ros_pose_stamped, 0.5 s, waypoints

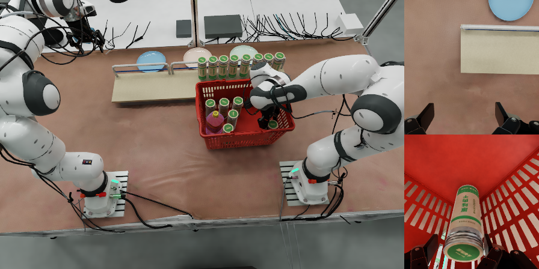R 226 -357 141, -37 -30 -88, 66 -75 -2, 71. L 549 496 398, -9 0 -100, 1 -100 0, 89. Camera -293 11 1165, 44 -1 -90, -6 -100 -2
right_pose: {position: {x: 0.2257, y: -0.3569, z: 0.1414}, orientation: {x: 0.907, y: 0.343, z: -0.232, w: 0.079}}
right_gripper: {position: 0.0706}
left_pose: {position: {x: 0.5492, y: 0.4959, z: 0.3979}, orientation: {x: -0.999, y: -0.007, z: 0.047, w: 0.001}}
left_gripper: {position: 0.0887}

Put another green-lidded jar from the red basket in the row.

right_pose: {position: {x: 0.2288, y: -0.3613, z: 0.1321}, orientation: {x: 0.903, y: 0.348, z: -0.235, w: 0.090}}
right_gripper: {position: 0.0300}
left_gripper: {position: 0.0888}
